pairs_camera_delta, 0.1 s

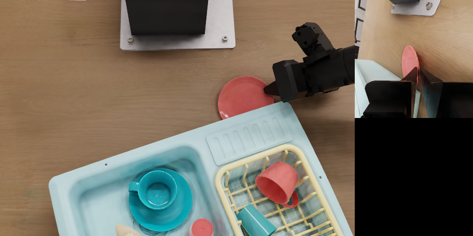R 164 -49 816, -73 22 64, 63 -13 76, 2. Camera 787, 0 -36 -93

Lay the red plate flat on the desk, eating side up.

position x=+0 y=+1 z=+0 rotation rx=-0.3 ry=-0.2 rz=-0.4 grip=+17
